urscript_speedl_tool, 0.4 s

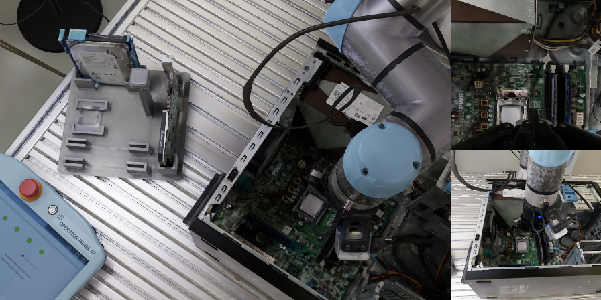R 180 880 192, 4 100 6, 83 0 -55, 0. Camera 951, 0 95 30, 100 0 0

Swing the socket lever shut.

speedl(in_tool([-0.020, -0.002, 0.018, 0.01, -0.05, 0.00]), a=5)
rq_move(255)
